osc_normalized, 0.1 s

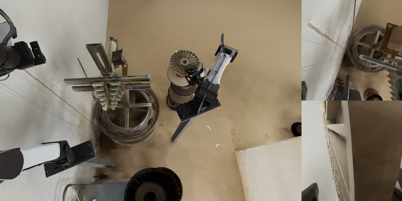R 310 -461 702, 90 32 -30, -29 -8 -95, 69. L 269 256 1265, 48 -1 -88, -2 -100 0, 98. Camera -181 10 1721, 36 -15 -92, -38 -93 0

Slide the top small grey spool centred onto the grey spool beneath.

[0.002, -0.003, -0.001, 0.000, 0.000, 0.000, -0.32, 0.000, 0.000, 0.000, 0.000, 0.000, 0.000, -1.00]
